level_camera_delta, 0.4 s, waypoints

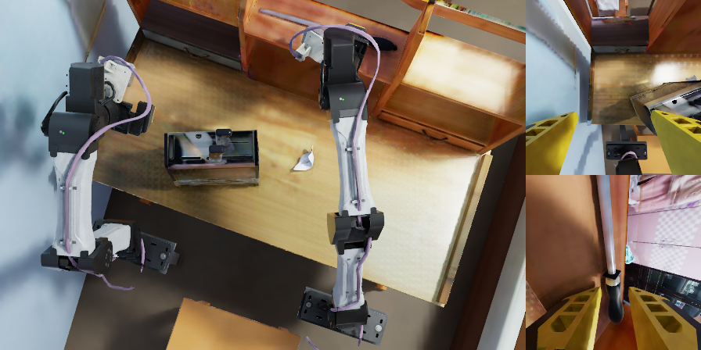R 194 1214 517, 27 61 75, 21 -79 57, 34. L -286 1181 366, 14 87 47, 95 1 -31, 94. Camera 1507, 0 98 18, 100 0 0

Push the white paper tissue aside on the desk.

R490484461497504502501 L500500500
